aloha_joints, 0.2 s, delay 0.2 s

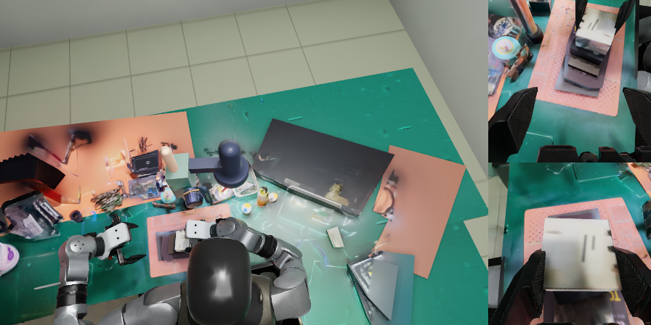R joints -40 -10 44 -26 12 65 37, 174 125 78, -3 83 -56, 100 1 -3, 52. L joints 46 77 49 -12 -42 5 -79, 163 245 138, 23 -65 -72, -94 -34 1, 81. Camera -19 -32 1066, 40 -2 -91, -3 -100 1
[0.798, 1.351, 0.857, -0.212, -0.728, 0.093, -1.381, 0.98, -0.692, -0.176, 0.766, -0.459, 0.214, 1.139, 0.650, 0.63]

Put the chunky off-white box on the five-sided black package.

[0.813, 1.361, 0.849, -0.201, -0.735, 0.080, -1.374, 1.00, -0.709, -0.177, 0.786, -0.451, 0.201, 1.128, 0.645, 0.34]
